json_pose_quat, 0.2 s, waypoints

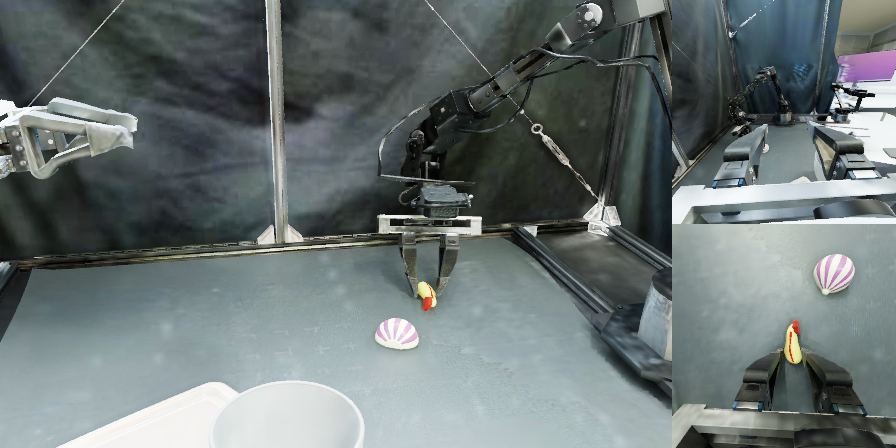R 221 -196 14, -41 7 -91, 14 99 2, 24. L 7 173 317, -1 -99 11, -100 1 5, 62. Camera -592 82 454, 92 -16 -37, -17 -99 0
{"right": {"position": [0.221, -0.196, 0.014], "rotation": [0.211, -0.066, -0.975, -0.023], "gripper": 0.024}, "left": {"position": [0.007, 0.173, 0.317], "rotation": [0.543, 0.482, -0.459, 0.511], "gripper": 0.062}}

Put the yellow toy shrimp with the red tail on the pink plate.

{"right": {"position": [0.222, -0.196, 0.020], "gripper": 0.000}}
